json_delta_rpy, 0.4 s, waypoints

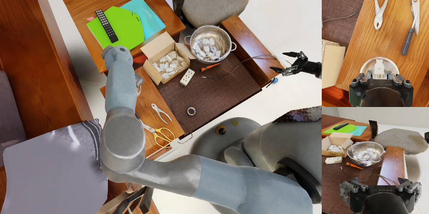R 302 -326 185, 79 22 -57, 27 -96 0, 104. L 550 346 111, 0 -1 -100, -34 94 0, 33. Camera 214 375 959, 21 -12 -97, -51 -86 0

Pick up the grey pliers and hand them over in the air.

{"left": {"position": {"x": -2.8, "y": -0.8, "z": 61.7}, "rotation": {"roll": 0.0, "pitch": 0.2, "yaw": 0.0}, "grip": 0.33}}
